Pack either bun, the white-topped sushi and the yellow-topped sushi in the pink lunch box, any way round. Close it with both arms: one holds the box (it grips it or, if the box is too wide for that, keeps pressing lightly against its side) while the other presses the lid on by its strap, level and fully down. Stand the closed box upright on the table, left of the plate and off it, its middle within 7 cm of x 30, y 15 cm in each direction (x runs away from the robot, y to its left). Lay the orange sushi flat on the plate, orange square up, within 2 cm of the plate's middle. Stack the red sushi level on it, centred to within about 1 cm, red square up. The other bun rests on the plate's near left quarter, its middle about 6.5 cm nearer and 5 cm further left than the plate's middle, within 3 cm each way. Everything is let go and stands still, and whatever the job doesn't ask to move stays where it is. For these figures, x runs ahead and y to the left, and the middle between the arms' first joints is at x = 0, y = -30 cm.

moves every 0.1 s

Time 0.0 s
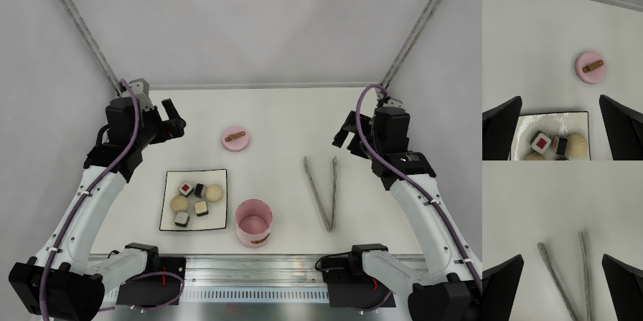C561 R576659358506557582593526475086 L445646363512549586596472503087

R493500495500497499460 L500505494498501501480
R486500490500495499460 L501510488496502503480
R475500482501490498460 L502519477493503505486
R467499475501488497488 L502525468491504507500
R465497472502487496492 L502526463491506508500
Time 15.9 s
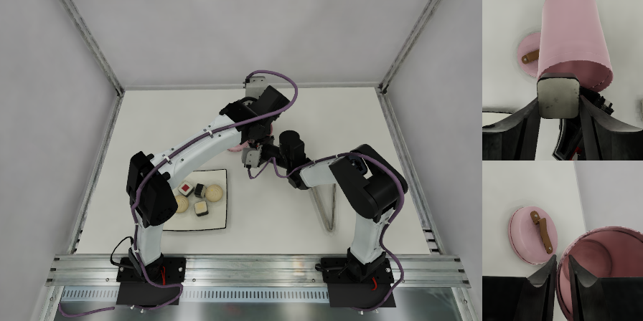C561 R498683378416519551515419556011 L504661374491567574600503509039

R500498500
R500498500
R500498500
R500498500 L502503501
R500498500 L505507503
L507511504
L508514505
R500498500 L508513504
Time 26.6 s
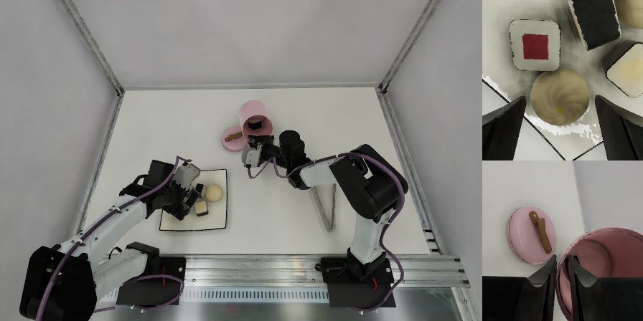C561 R498683378416519551516418556011 L443703324517591538583507445072

L500500500500500500465
L500500500500500500474
L500500500500500500491
L500500500500500500491
L500500500500500500491
L500494500
L500488500
L500475500
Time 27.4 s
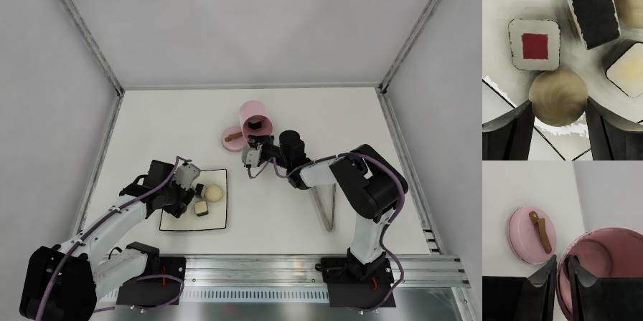C561 R498683378416519551516418556011 L442703323517591537583507444051

L500461501
L501457503
L501461503
L500477498
L499488495
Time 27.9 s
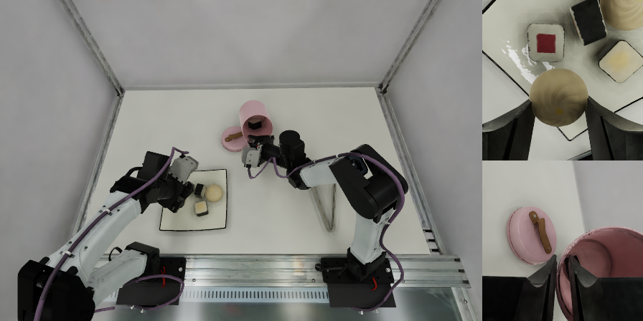C561 R498683378416519551516418556011 L443693324517591538583508445051

L500491497
L501490500
L501489502
L502489503
L502490504
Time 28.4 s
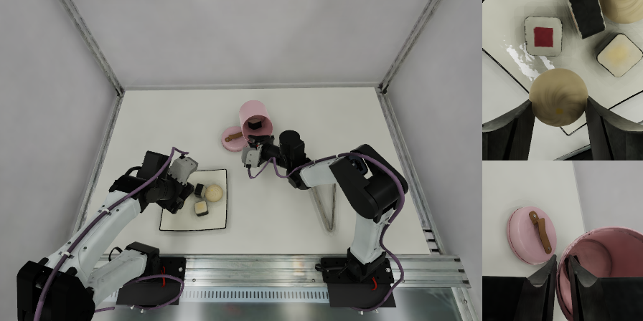C561 R498683378416519551516418556011 L442692323517591537583507444051

L501492503
L500497501
hold
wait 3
L504494505501498500490
L508488509502497499490
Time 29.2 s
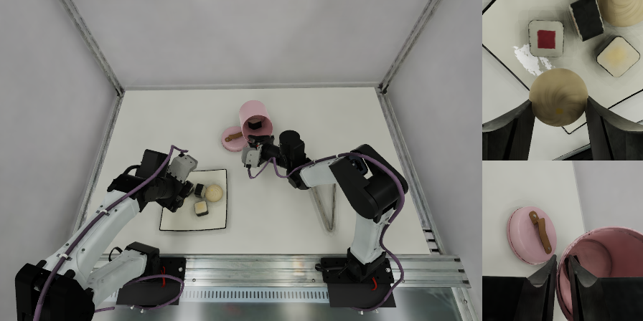C561 R498683378416519551516418556011 L443690324518591539583507445051

L517473520504493498490
L524462528506489498490
L529454534507485498490
L530451536507482497490
L529452536507480497490
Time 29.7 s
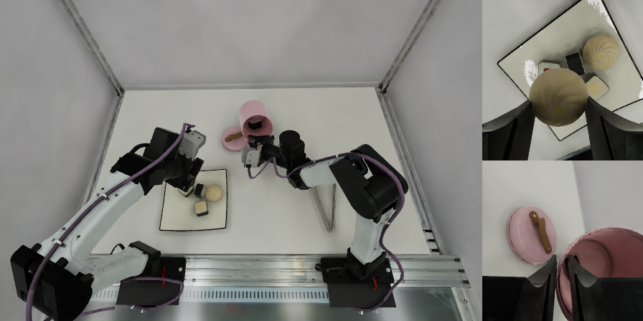C561 R498683378416519551516418556011 L454673336519585549588508453051

L527453536507479498490
L527454536507479498490
L527453537507479498490
L525464536506480499490
L523475534505481499490
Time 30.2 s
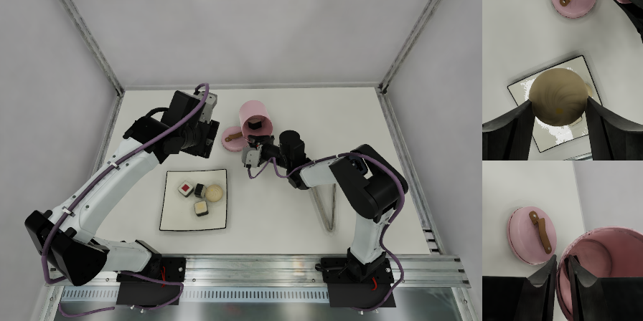C561 R498683378416519551516418556011 L468653351514579560595506471051

L521487531504483500490
L524498528504484500490
L529503528506485500490
L532507527507485500490
L536510526508485499490
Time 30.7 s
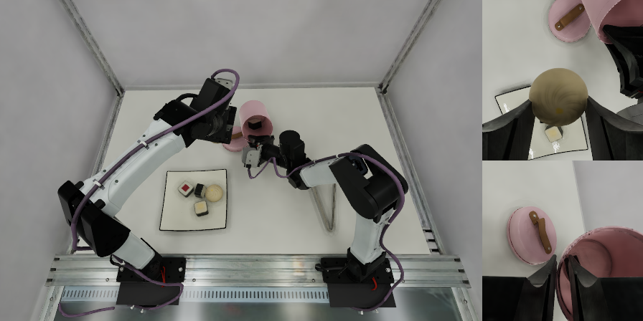C561 R498683378416519551516418556011 L478652359506577563598506483051

L539511526510484498490
L540511524511484497490
L529507520510487497490
L529507520511487497490
L530507522511486497490
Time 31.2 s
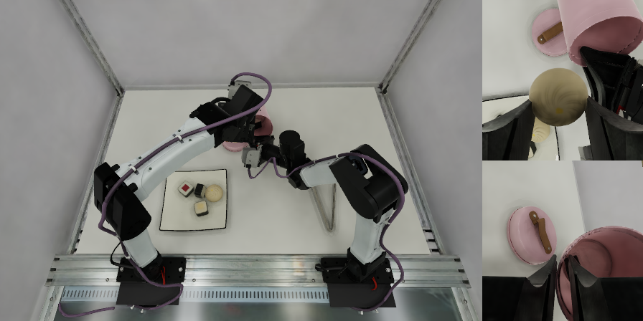C561 R498683378416519551516418556011 L493659365499574567600505495051

L536507523512486497490
L531508519510489497490
L522512517508490498490
L514510517507491499490
L513508520508492499490
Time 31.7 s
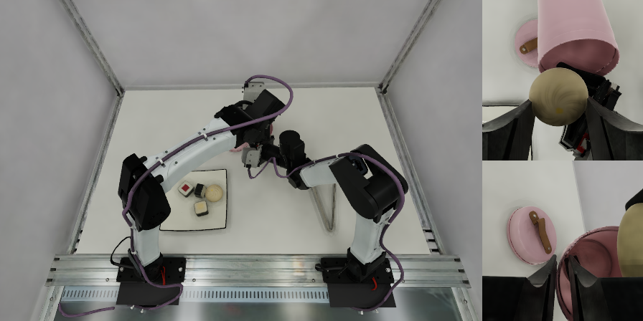C561 R498683378416519551516418556011 L503663370496570571600503503051

L514509518507494499490
L512510514506495500490
L511507512506496500490
L510505512506496500490
L508504512506496500490
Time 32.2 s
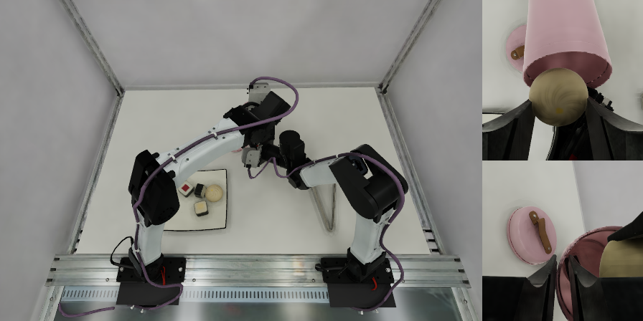C561 R498683378416519551516418556011 L507667373495570572600502505051

L508505511505497500490
L507506511505497501490
L506505510505497501490
L505503509505497501490
L503502507504497501490
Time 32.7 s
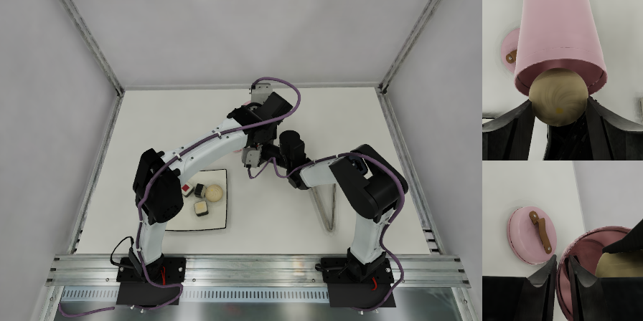C561 R498683378416519551516418556011 L508669374495569572600502506051

L502501506504497501518
L502501506504497501518
L501501505504497501515
L502501505504497501500
L501501503503498501500
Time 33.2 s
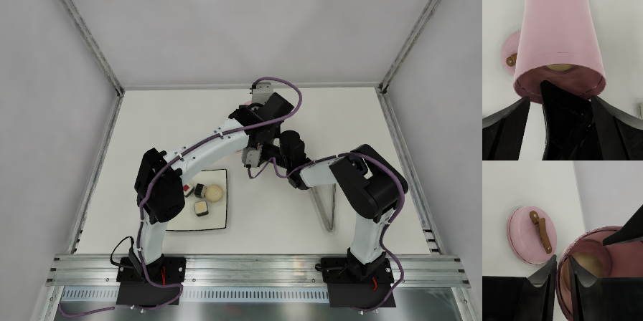C561 R498683378416519551516419556011 L509669376493567574600502508068

hold
hold
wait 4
L496495495
L492490491
L484481486
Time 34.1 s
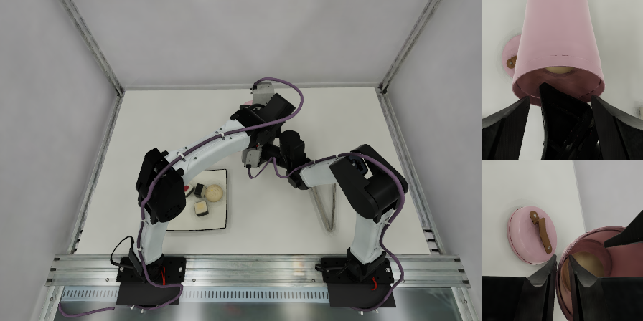C561 R498683378416519551516419556011 L509669376492565575600502509068

L477472480
L464467476497499500500
L455466475495498499500
L450472476493498499500
L446482477490497499500
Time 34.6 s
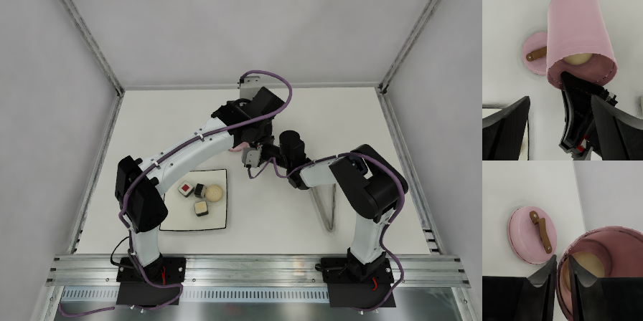C561 R498683378416519551516419556011 L499657370492566575599500510068

L444490477488497500500
L446493475488497500500
L450500469487498500500
L453505463487498499500
L461508465488499499500
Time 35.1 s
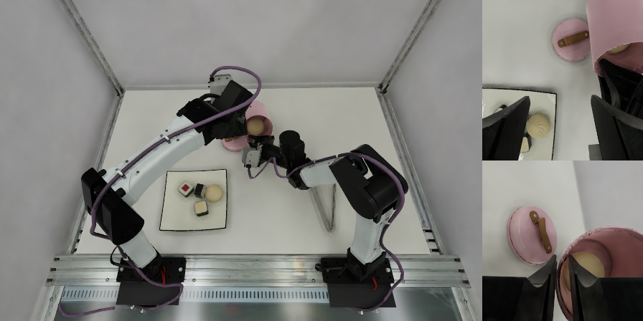C561 R498683378416519551516419556010 L482653364489572568599501515068

L467517463488498498487
L472523461488498498487
L474529460488498498490
L477531459489497498500
L480531460490497497500
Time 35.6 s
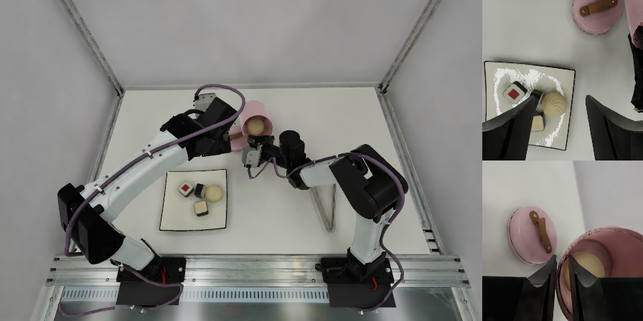C561 R498683378416519551516419556010 L473661352487579560598502518056

L482533459490496496500
L488525468492497496500
L491525468493497496500
L492526467493498496500
L490534459492498496500
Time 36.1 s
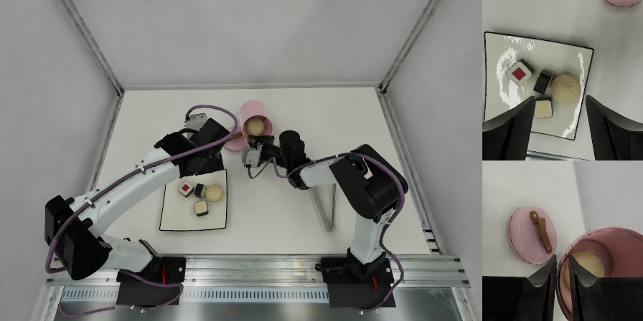C561 R498683378416519551516419556010 L468671341485583554597502523056

L491526466493499496500
L492525467493498496500
L493526468493498495500
L491531464492498496500
L491529466492498497500
